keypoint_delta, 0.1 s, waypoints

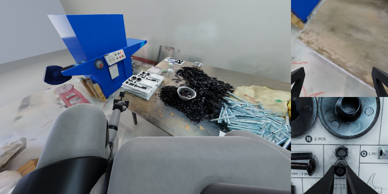R 637 671 84, 18 95 25, 80 1 -60, 15. L -237 623 527, -15 65 75, 97 23 0, 89. Base. Camera 693, 0 72 70, 100 0 0

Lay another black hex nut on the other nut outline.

R503501501494500506513500491 L500500499500499500500499500 B500500499
